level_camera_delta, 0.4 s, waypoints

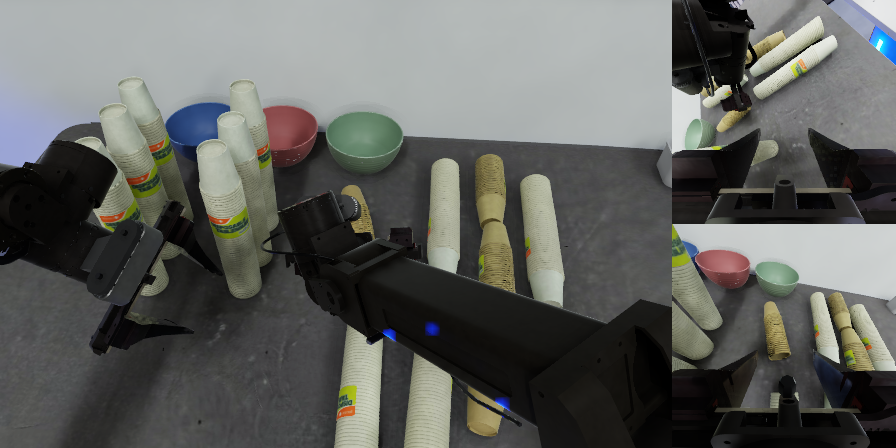R 35 499 430, 20 58 79, 98 -18 -12, 76. L -160 454 307, 66 75 8, -40 45 -80, 67. Camera 607, 0 73 68, 100 0 0

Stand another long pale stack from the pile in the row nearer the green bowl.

R556508533481508501499 L573514478512541531499
